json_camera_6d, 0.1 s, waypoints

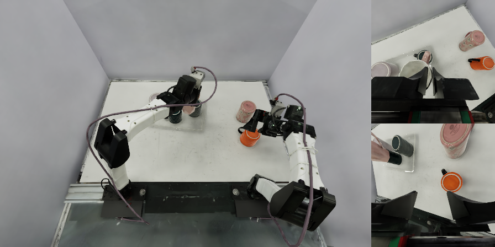R 326 22 773, -33 -19 92, 91 18 37, 84. L 50 -130 812, 43 -36 82, 87 39 -29, 11. Camera 858, 0 -51 -86
{"right": {"position": [0.326, 0.022, 0.773], "rotation": [0.239, -0.964, -0.117, 0.913, 0.183, 0.365], "gripper": 0.084}, "left": {"position": [0.050, -0.130, 0.812], "rotation": [0.221, -0.844, -0.489, 0.873, 0.395, -0.287], "gripper": 0.011}}

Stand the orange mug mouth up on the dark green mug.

{"right": {"position": [0.356, 0.049, 0.798], "rotation": [0.067, -0.995, -0.076, 0.982, 0.052, 0.184], "gripper": 0.084}, "left": {"position": [0.052, -0.131, 0.815], "rotation": [0.251, -0.824, -0.509, 0.871, 0.421, -0.253], "gripper": 0.000}}
